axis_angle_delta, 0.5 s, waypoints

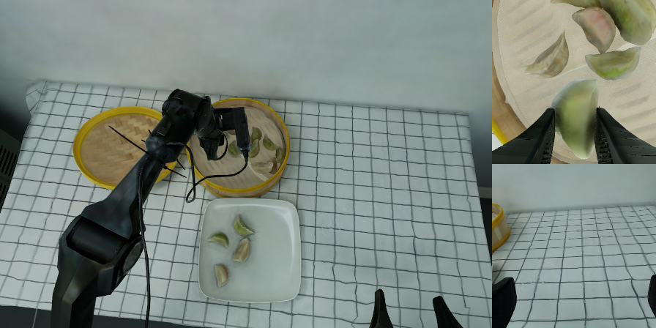R 180 -289 155, 96 1 -26, 0 -100 -6, 99. L 518 108 91, 30 -9 -95, -94 -19 -28, 27. Camera 169 0 773, 38 4 -93, 9 -100 -1

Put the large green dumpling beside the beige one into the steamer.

left position: 0.8 0.0 -2.6; rotation: 0.10 0.90 -0.42 1.6; gripper: 2.1
